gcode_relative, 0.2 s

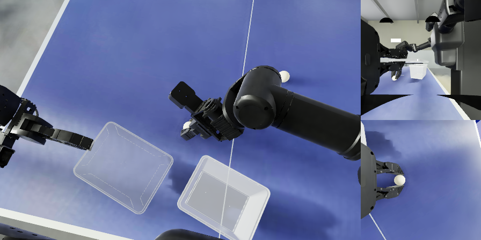R 398 73 28, 13 31 -94, 91 -40 0, 39. L 246 308 179, -4 -100 0, -1 0 -100, 9. Camera 148 47 752, 34 8 -94, 22 -98 0

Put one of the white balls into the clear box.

T1 G91 G1 X-3.2 Y-6.8 Z21.7 A-0.2 B-0.1 C0.0 S32.0
T2 G91 G1 X0.0 Y0.0 Z0.0 A0.0 B0.0 C0.0 S0.0
